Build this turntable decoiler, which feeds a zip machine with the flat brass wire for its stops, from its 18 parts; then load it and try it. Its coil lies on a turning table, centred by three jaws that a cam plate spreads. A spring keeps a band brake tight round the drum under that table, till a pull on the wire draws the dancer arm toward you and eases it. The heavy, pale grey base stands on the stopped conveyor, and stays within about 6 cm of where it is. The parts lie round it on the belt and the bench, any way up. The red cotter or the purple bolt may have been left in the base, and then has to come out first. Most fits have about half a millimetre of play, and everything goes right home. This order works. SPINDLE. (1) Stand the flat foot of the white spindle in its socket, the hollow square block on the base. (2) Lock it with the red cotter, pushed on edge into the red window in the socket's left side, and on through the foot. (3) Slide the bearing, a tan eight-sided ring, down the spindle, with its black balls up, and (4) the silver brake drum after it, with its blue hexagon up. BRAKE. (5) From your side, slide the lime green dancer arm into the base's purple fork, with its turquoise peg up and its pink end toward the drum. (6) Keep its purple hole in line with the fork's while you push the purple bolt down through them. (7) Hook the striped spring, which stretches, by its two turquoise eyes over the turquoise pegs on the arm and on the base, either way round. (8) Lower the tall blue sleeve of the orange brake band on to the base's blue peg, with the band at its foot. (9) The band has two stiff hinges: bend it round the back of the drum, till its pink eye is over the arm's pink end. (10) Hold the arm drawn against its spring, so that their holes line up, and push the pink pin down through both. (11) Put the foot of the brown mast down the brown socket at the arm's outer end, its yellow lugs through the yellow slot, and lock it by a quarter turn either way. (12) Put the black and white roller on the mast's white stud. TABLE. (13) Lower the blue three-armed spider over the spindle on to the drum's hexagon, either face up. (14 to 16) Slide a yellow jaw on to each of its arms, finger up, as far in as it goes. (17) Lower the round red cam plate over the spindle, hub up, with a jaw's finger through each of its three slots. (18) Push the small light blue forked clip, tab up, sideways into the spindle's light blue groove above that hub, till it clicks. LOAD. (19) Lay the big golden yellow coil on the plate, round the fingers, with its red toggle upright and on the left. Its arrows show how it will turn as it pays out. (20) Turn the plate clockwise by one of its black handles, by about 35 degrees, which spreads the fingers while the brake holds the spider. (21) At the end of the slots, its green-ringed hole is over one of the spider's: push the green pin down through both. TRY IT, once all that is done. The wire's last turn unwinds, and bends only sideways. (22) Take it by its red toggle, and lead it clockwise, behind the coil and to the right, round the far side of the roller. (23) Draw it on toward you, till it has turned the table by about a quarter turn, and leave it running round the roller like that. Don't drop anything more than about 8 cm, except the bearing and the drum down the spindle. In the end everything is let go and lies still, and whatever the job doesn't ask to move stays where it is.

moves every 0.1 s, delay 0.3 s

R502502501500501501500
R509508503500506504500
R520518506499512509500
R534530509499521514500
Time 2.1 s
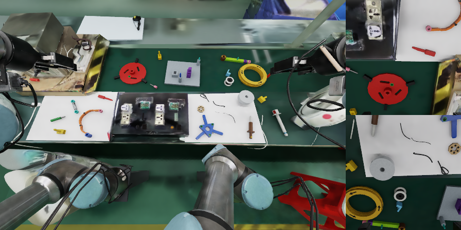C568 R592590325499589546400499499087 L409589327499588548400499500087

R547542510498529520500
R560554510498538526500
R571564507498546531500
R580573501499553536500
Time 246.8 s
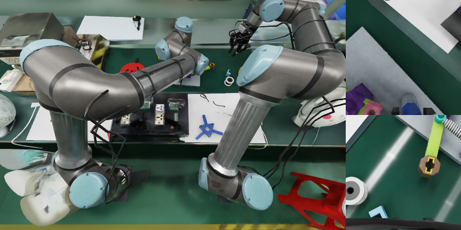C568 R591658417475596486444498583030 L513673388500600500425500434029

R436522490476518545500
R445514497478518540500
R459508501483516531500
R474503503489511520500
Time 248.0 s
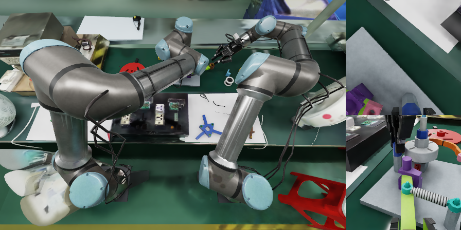C568 R565668413421555473466499594030 L513673388500600500425500434029

hold
L500494500
L500488500
L500483500
L500477500
L500475500
L500479500
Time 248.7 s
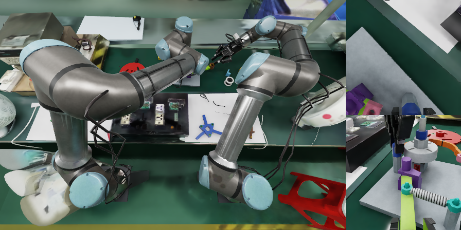C568 R565668413421554473467499594030 L513672388500600499425500434029

L500485500
L500490500
L500494500
L500496500
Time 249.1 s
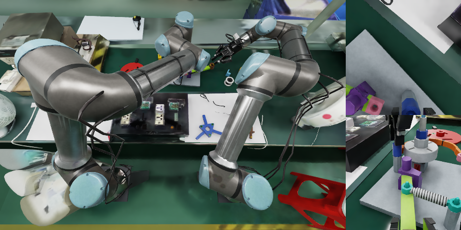C568 R565668413421554473467499594030 L513667388500600499425500434029

L500497500
hold
hold
hold
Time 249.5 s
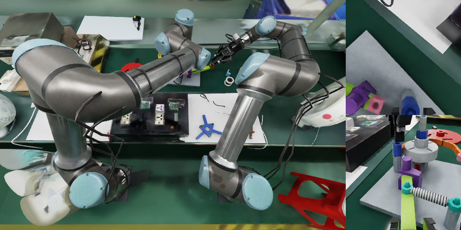C568 R565668413421554473467499594030 L513665388500600499425500434029

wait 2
L499500499500501501500
L497497497500506502500
L492493493500513503500
L487488488501521505500
L482484484501529506500
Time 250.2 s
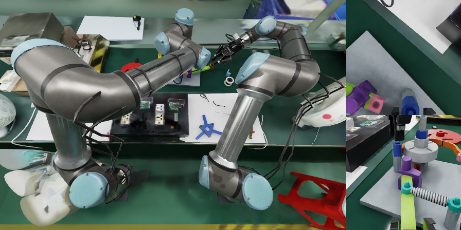C568 R565668413421554473467499594030 L513665388500600500425500434029

L477481480500536508500
L474478477500541509500
L472477475499544510500
L471477475499544510500
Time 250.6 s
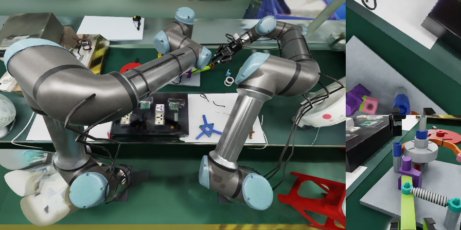C568 R565668413421554473467499594030 L510662386497600501415498447029

L471478476498543510500
L473480478498539509500
L477483481498533508500
L483488486498525506500
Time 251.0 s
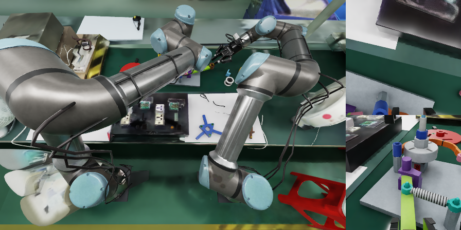C568 R565668413421554473467499594030 L504656381490599503403491479029

L489493491498516504500
L493496494499509503500
L496499497499505502500
L498500498
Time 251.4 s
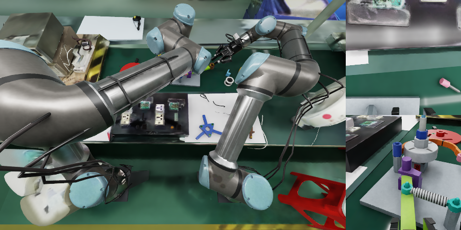C568 R565668413421554473467499594030 L499652376484599505402484508029

L499501498
hold
hold
hold
